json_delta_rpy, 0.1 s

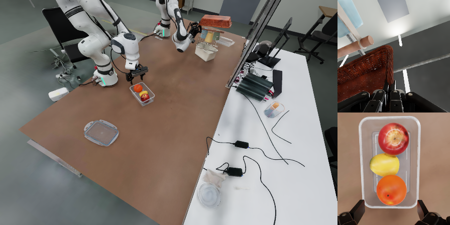R 296 -525 128, 0 0 -100, -42 -91 0, 88. L 483 318 346, 14 86 48, -93 -6 37, 6. Camera 852 -1168 868, -22 55 -81, 89 45 7

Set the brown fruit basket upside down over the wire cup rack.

{"left": {"position": {"x": 0.0, "y": 0.5, "z": 0.0}, "grip": 0.00}}
